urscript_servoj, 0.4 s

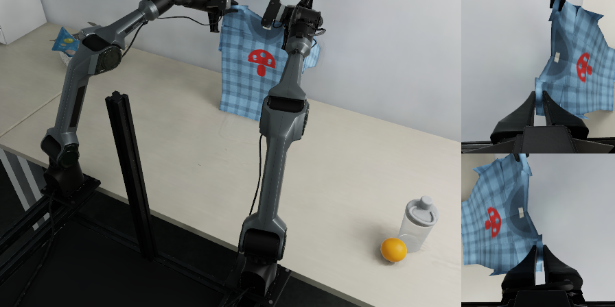R joints 8 124 -138 15 46 -82, 582 -101 367, 80 40 -45, 54 -18 82, 12. L joints -16 121 -129 -17 39 80, 578 96 367, 82 -39 -42, -53 -23 -82, 12. Camera -550 -531 955, 64 36 -67, 49 -87 0
servoj([0.1330, 2.1671, -2.4051, 0.2657, 0.8081, -1.4310]) # right
rq_move(226) # right
servoj([-0.2809, 2.1188, -2.2446, -0.2897, 0.6791, 1.4038]) # left
rq_move(225) # left

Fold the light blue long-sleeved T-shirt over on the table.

servoj([0.1513, 1.9113, -2.0336, 0.3100, 0.7377, -1.4742]) # right
rq_move(255) # right
servoj([-0.2959, 1.8972, -1.9517, -0.3423, 0.6620, 1.4497]) # left
rq_move(255) # left
